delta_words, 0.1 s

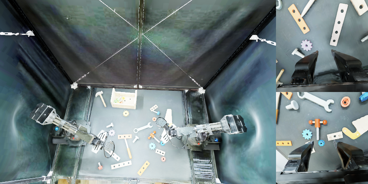R 205 1139 197, -32 94 8, 68 16 72, 59. L -228 1159 149, 22 97 2, -40 11 -91, 37. Camera 1246, 1 90 44, 100 -2 0

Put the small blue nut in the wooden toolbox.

R up 1 near 16 tipnear 3 cw 4 tipright 2 L left 7 up 8 near 40 tipnear 1 cw 8 tipleft 2 close 1
